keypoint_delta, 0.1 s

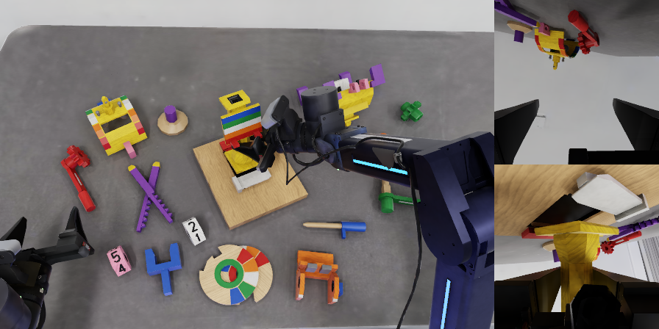R 1 621 421, -87 43 23, -34 -20 -92, 33. L -314 577 231, -9 22 97, -97 19 -14, 87. Camera 700, 2 86 51, 100 -2 0

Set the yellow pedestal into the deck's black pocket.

R499511502489490473511504534
